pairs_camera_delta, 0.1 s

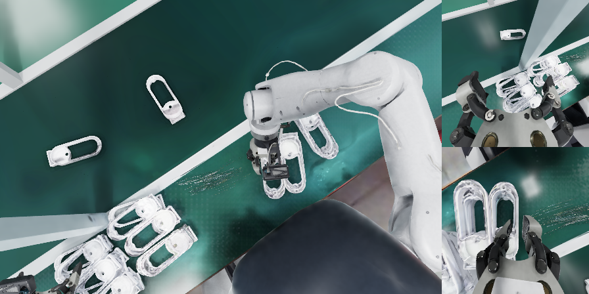R 127 64 1142, 6 71 70, -99 11 -2, 21. L -402 291 918, -14 -69 71, 98 -20 0, 121. Camera 1196, 0 -16 -99

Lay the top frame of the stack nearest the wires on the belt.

R: position x=+1 y=+2 z=+1 grip=-16
